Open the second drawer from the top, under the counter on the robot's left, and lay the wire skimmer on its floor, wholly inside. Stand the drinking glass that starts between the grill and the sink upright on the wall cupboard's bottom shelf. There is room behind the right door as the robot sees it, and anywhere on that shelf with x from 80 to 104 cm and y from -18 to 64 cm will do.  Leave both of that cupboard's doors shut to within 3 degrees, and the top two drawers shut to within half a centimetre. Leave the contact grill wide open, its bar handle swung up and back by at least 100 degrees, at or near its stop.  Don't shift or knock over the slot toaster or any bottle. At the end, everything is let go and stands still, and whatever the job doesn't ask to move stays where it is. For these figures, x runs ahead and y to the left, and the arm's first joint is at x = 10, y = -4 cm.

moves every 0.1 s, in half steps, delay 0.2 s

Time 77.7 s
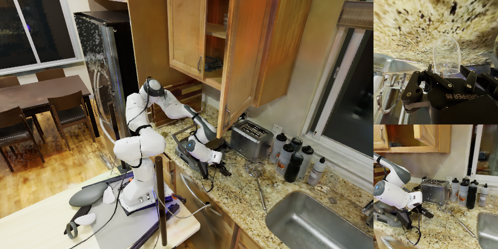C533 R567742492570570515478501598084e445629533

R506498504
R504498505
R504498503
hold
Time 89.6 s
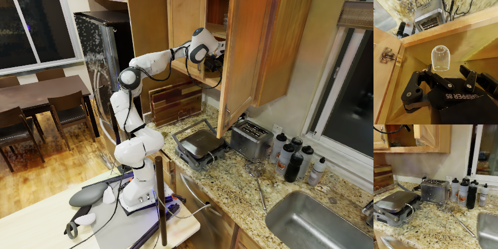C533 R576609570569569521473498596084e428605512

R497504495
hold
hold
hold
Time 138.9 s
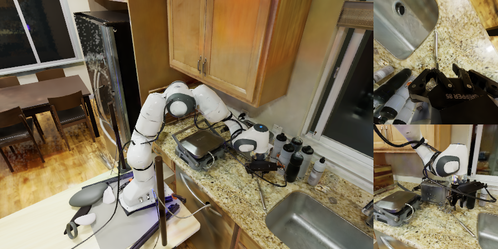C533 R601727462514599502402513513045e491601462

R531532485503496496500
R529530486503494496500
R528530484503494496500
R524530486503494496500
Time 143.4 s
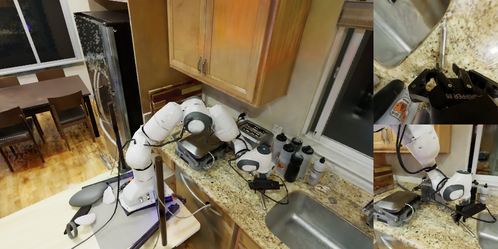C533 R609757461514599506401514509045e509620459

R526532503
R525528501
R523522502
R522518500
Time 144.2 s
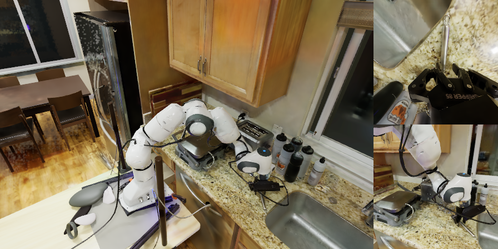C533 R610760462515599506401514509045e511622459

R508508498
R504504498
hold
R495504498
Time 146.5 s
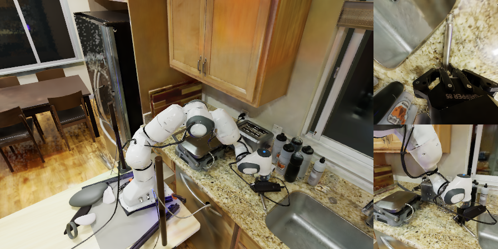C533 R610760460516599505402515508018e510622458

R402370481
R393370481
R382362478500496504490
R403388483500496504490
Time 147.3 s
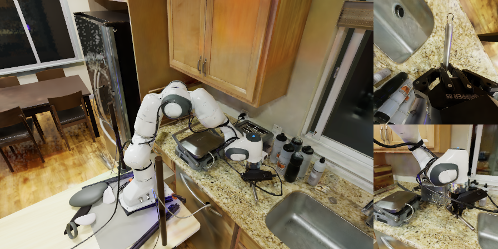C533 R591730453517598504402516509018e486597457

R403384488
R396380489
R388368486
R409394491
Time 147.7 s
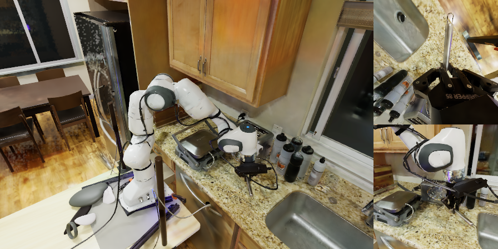C533 R579714449516599503402516508018e468589458

R404386491
R399384489506498499490
R391372487506498499490
R412398492506498499490
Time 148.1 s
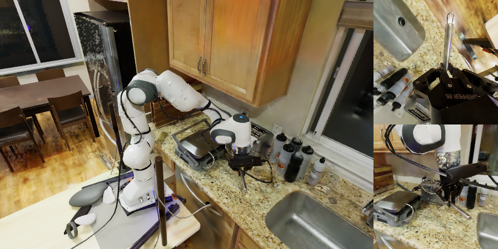C533 R570701445515599502401515508018e454585460

R436428500505498497490
R457462508506498499490
R470484512504496500490
R478492511505496502490
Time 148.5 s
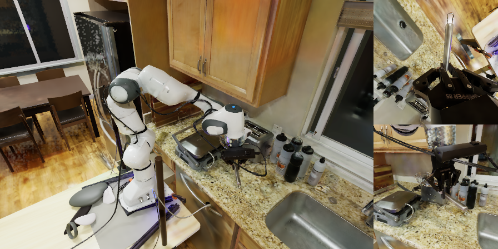C533 R560688443516599503402516509018e439584462

R482490509505498502490
R487486509
R491486509
R494490510
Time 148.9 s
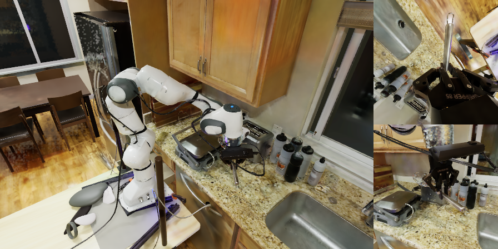C533 R558688443515599503401515508018e437585462

R497496508
R499500507
R502502504
R503504501
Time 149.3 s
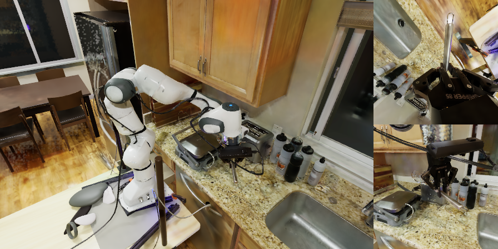C533 R557686444516599505401515508018e435585463

hold
hold
hold
R504502500
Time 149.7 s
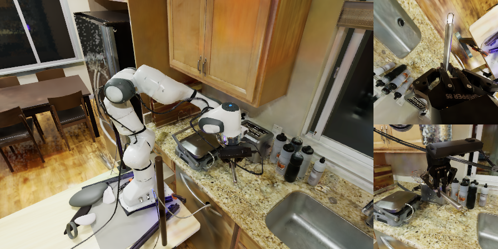C533 R557686444515599505401515508018e435585462

R504502500
R504502500
R504502498
R504502498
R504502498
R504500498
R504500498
R504498498
R504498500
R504498500e500500500
R504498505e502500499
R508498512500502500490e504500498
R508500521500504500490e506500499
R511500530501508502490e509500500
R512500539501512502490e511500499
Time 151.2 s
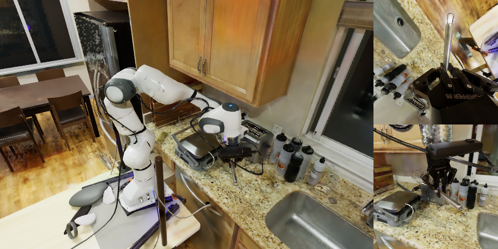C533 R557686445515599505401515508018e435585462

R513502549500514504490e513500500
R513502558500516504490e516498501
R512502565499516507490e517498503
R511502568499518507490e520498504
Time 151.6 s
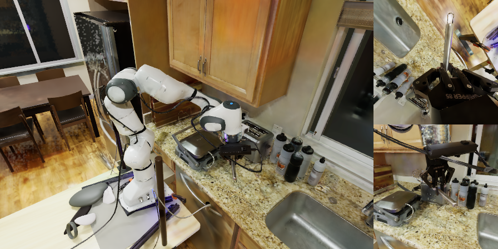C533 R558687451515599506402514513018e436585462

R509502573498520510490e520500504
R506504580498522510490e522500505
R502504586496524511490e522500505
R498504592496524511490e523500506
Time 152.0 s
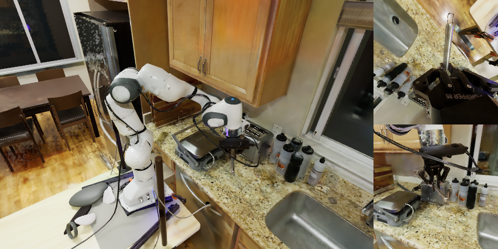C533 R560687462513599506403512521018e438585462

R494504597495526512490e523500506
R491504600495526512490e524500508
R487504605493528512490e525500510
R482504609492530511490e526500512
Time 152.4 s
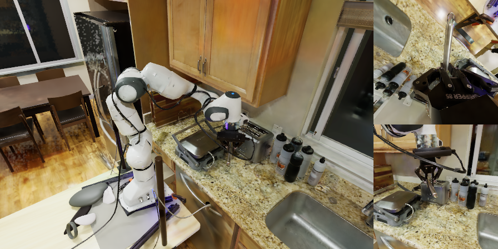C533 R561688478510599506406507532018e441584463

R478504613492530511490e527502514
R472506616489532510490e527502514
R467506619489532510490e526502516
R461506620488534508490e527502518
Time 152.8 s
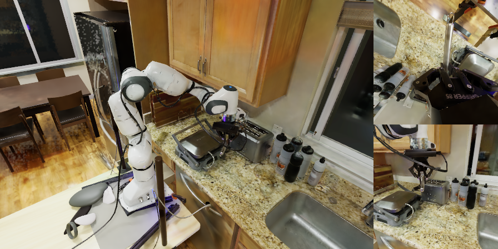C533 R558689496506600505411503545018e444585464

R455506622488534508490e525504519
R448506621487534506490e524504522
R442506622487536506490e524504522
R437506620488536504490e522504523
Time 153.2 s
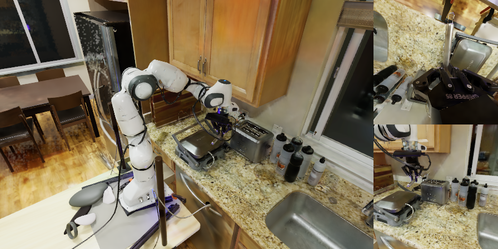C533 R550690520502600502420501561018e447585467

R429504619487536502490e521504525
R421504617487536502490e520506526
R415504613487536500490e518506527
R409504609487538500490e517506530
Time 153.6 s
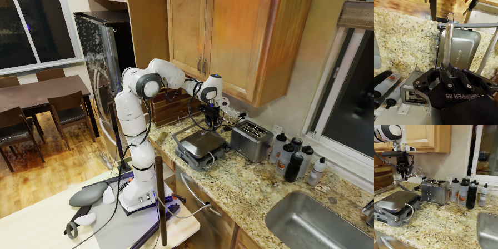C533 R539691541500600499432501573018e450586471

R403504606486538498490e515508531
R398504601486538498490e516508532
R394504597485536496490e514508533
R391502591487536495490e511508532
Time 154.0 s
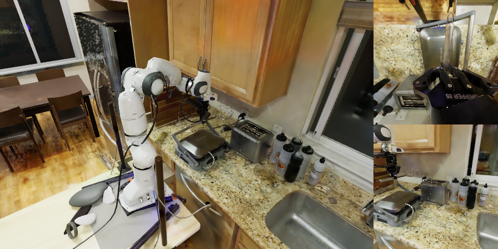C533 R525692557499600497445503583018e451586474

R387502587488536495490e510508533
R383502580488536495490e507508532
R381500572488536493490e505508533
R381500565488536493490e504510531
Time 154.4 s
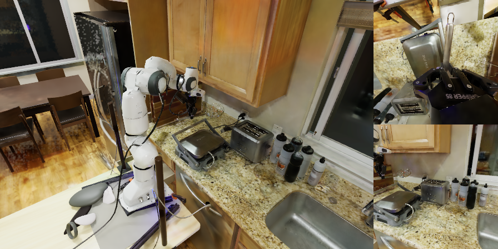C533 R506693574499600494460505592018e452587478

R380500559489536492490e502510532
R379500553488534490490e500510531
R380498546490534489490e497510530
R381498539490532489490e497510530
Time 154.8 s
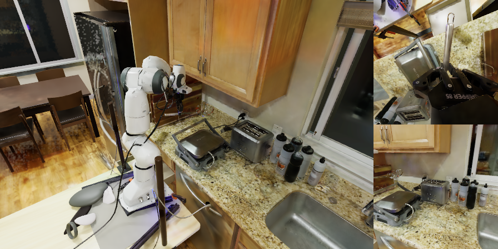C533 R485694585499600492477508597018e451588483

R384496532490532489490e496510529
R390496525491530491490e495510527
R394496521493530490490e495510527
R397496517493528490490e494510525
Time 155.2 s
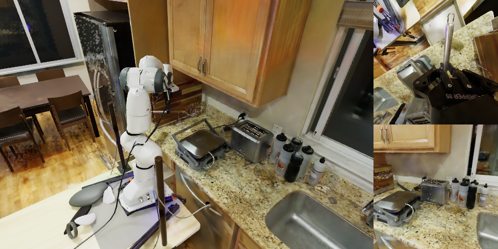C533 R465694593500599490492510599018e450589486

R402494513492526488490e494510525
R407494510492524488490e492510524
R414494507495524489490e493508521
R421494503495522489490e494508519
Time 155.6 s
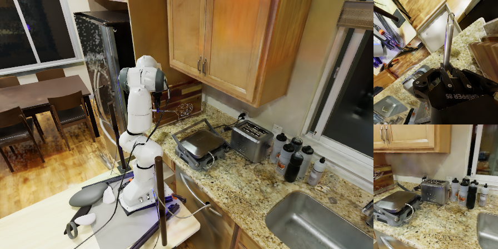C533 R446694597501599489506511599018e449590490

R430494499495522489490e495508518
R438492497495520489490e495506516
R446492495496518491490e495506516
R454494493496514491490e495506513
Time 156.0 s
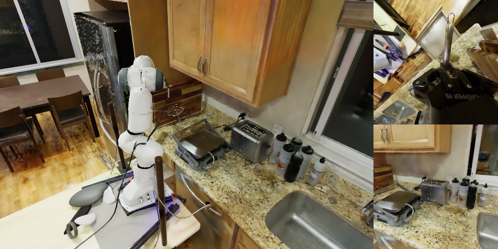C533 R432693598501599488517512598018e447591492

R463494493496512491490e495506512
R472494494496510491490e496504511
R481494494496508491490e498504510
R492494493496506491490e499504507
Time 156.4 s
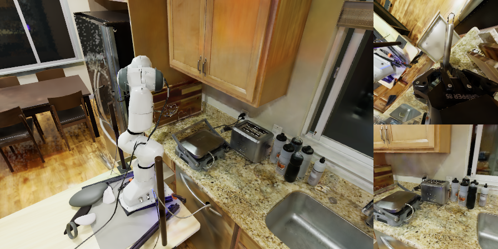C533 R422693598502599488524512596018e446592493

R501494493496504493490e501502506
R508496494496504493490
R510496493496502493490
R513496494496502493490
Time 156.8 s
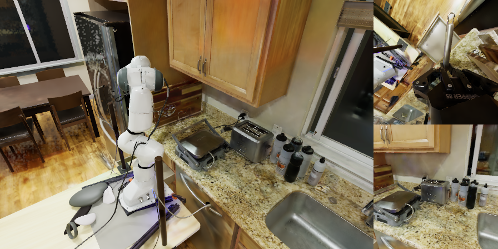C533 R420693598502599488526512596018e446592494

R513494494495502494490
R511494495496502495490
R507496496
R504498500
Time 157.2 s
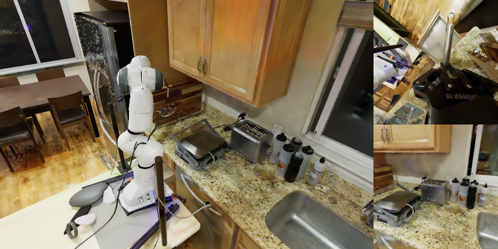C533 R421693597504599486526512596018e446592494

hold
hold
hold
hold
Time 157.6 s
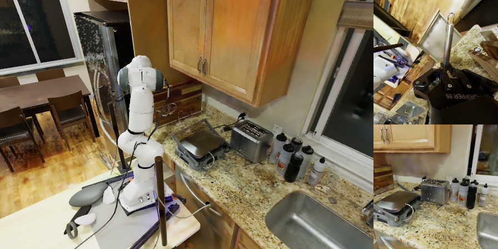C533 R421692597504599485527513595018e446593495

hold
R493530499502498499490
R487558500504496500490
R480586501507496501490
R480580501507496501490
R479586499507496501490
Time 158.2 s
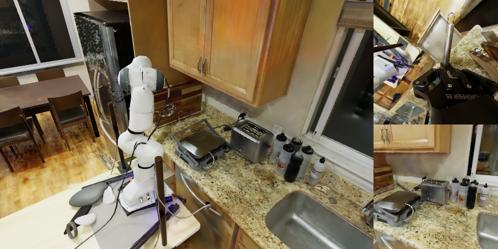C533 R421695597505599485526513596018e447593496

R478588500509496500490
R474596502511494499490
R478578500509496500490
R478582500509496500490
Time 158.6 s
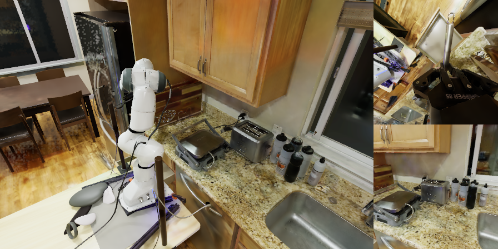C533 R418707598504599487524511596018e448595500

R480584501511496499490
R479594502511496499490
R482578500509496500490
R477580498507496501490
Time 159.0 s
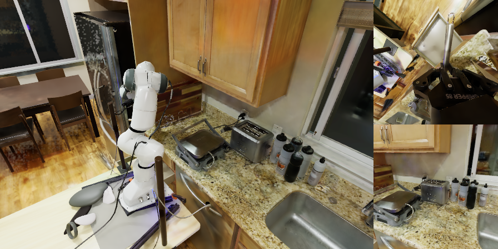C533 R415719598505599490522508597018e450598505

R473582500509496500490
R466590499509496500490
R471574496507498501490
R459572493
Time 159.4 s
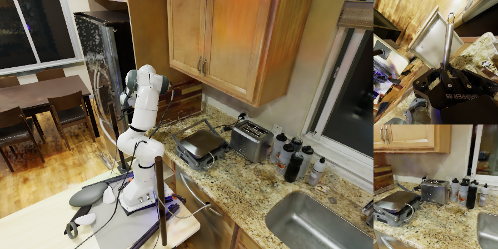C533 R412732598505600493520506598018e451603511

R450568493504502503490
R439570494502502504490
R447556497
R440552501500504504490
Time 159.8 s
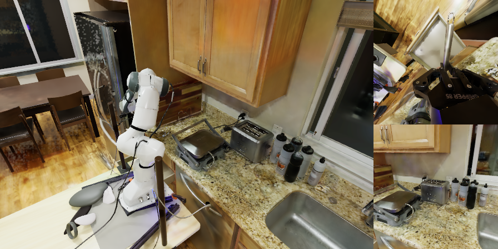C533 R406741597504600493521506598018e450607516

R434550501500506504490
R422552500497506504490
R436544500
R433546500497504504490
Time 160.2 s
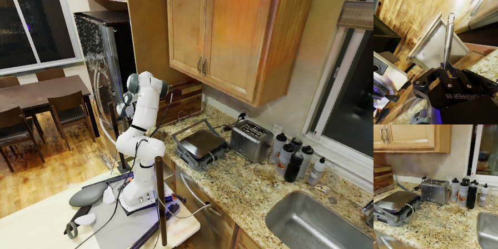C533 R397748595502600490523509597018e448612521

R430550499497506504490
R425554497495508504490
R438546497496506502490
R437552495496506502490
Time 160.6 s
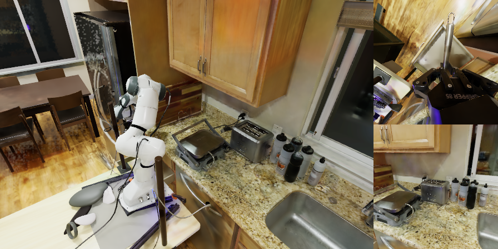C533 R387754594499599488525512596018e445618525

R439558494495506503490
R434566492495508503490
R448556494495506503490e450540520
R470568493496504502490e455540518
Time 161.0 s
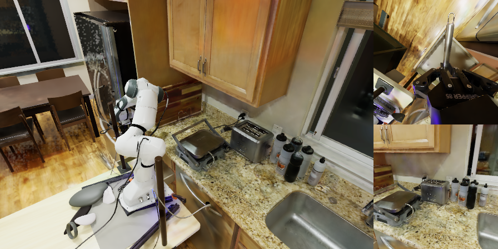C533 R378761592497599485528515595018e441624530

R488578493496504502490
R498588492497504504490
R499570494
R510574493
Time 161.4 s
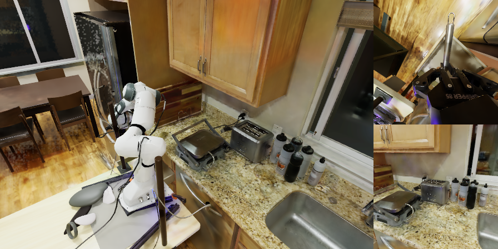C533 R374771590497598481530519594018e437631533

R519574493501502502490
R530582492e479538512
R522566496501498502490e477528507
R524570495
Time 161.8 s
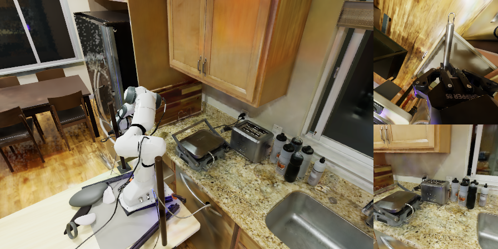C533 R377782588496598479533521592018e437638536

R522572494501498502490
R528580493
R521566497
R519572497
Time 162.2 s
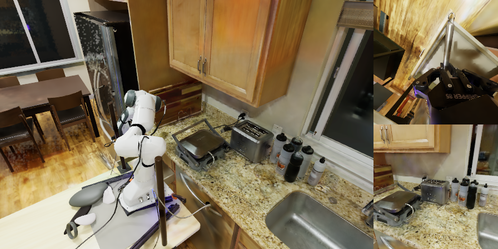C533 R382792586496597478534522592018e436643538

R519578502502496504490
R521586503
R521596506
R517602507
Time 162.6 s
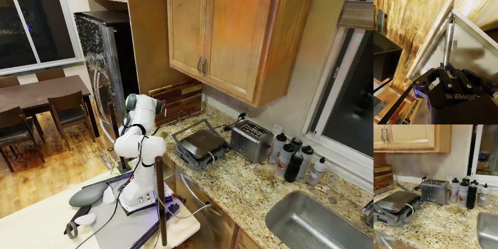C533 R386803585496597476535523591018e436651540

R512594510504496500490
R509594513504494500490
R506592517507494501490
R504586518507494501490
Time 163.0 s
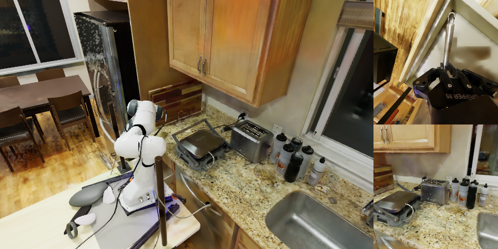C533 R390816584495597475536525590018e437661541

R502564517507494501490
R502556517507492501490
R502546517507492501490
R503542516507492501490
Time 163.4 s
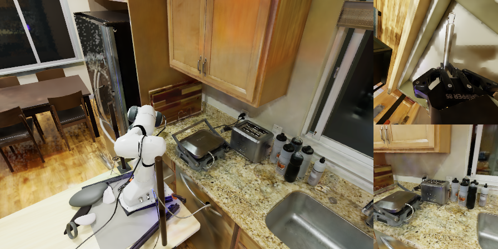C533 R391827584495597475536525590018e436672541

R503538514506492499490
R504534512506492499490
R501530511504492500490
R502526508504492500490
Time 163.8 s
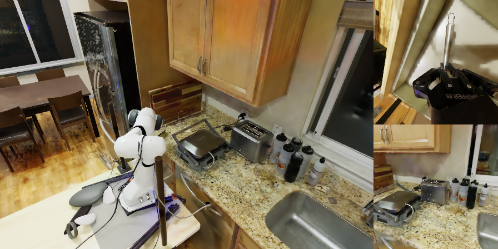C533 R392833585495597476536525590018e435678540

R502524508504492500490
R502524508504492500490e472516494
R501518506504492498490e472512494
R498512505504494498490
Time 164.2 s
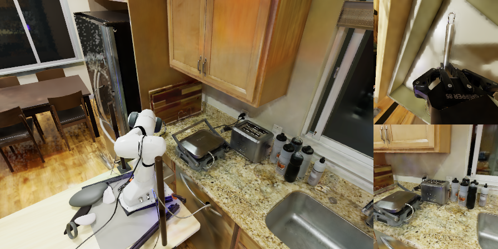C533 R392836586494597476535524590018e435681540

R496506506504494500490
R498504505504494500490
R500502504503494501490
R500502504503494501490
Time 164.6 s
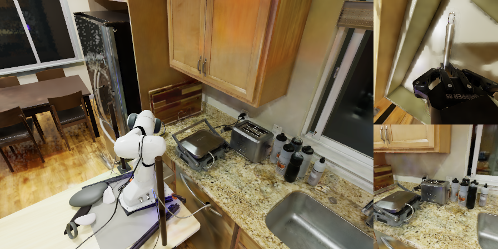C533 R392838586495597476535524591018e433683539

R497502504
R497500504
hold
hold
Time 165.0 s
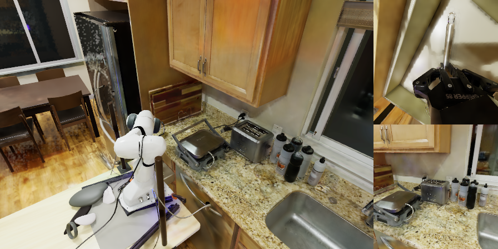C533 R392838586496597477533523591018e432683539

hold
hold
hold
R501498497
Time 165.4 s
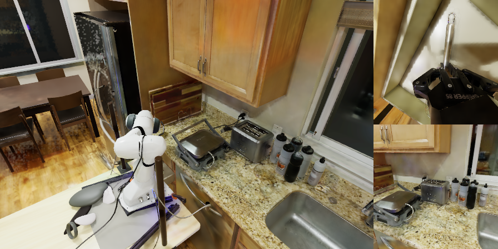C533 R392839587496597478532522592018e431683539

R501498497
R501498497
R503498496
R503498496
R503498496
R501498497
R501498497
R501498497
R501498497
R501498497
R500498496
R498496496
R497496499
R497496499
hold
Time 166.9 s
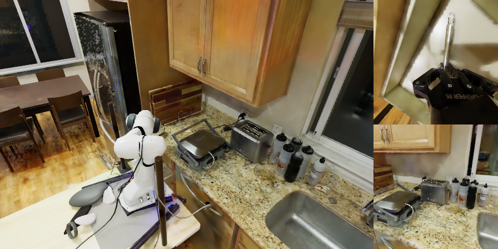C533 R392839586496597477532523592018e432683539

hold
hold
hold
hold
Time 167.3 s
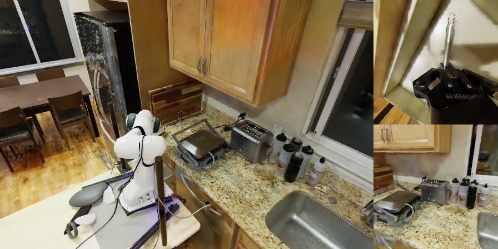C533 R392838586496597477532523592018e432682539

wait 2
R501502502500502500517
R501502502500502500517
R500502500500502500517
R500502500500500500510
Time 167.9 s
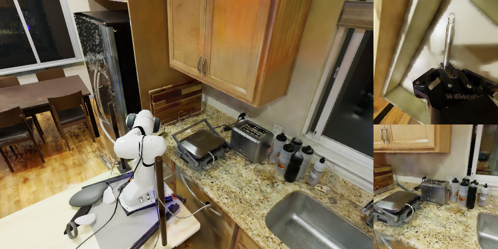C533 R392838586495597477532523592022e432682539

hold
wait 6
R492456502
R486408503
R476368501502496499500
